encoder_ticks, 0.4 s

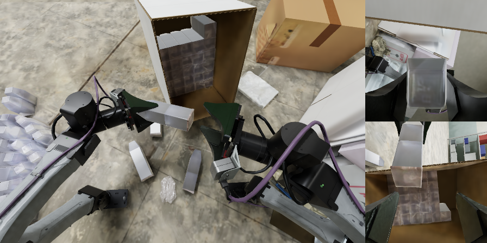R joints 43 45 55 -20 -21 -76, 203 -85 362, 44 89 -16, 34 1 94, 86. L joints -20 66 47 5 44 -101, 261 61 301, 41 -89 -19, 41 -1 91, 49. Camera 54 -6 728, 37 -4 -93, -5 -100 3
2536,2557,2673,1817,1812,1183,86,1817,2802,2577,2099,2553,900,49

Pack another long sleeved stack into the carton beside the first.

2538,2555,2668,1816,1808,1186,87,1808,2755,2558,2163,2524,852,5
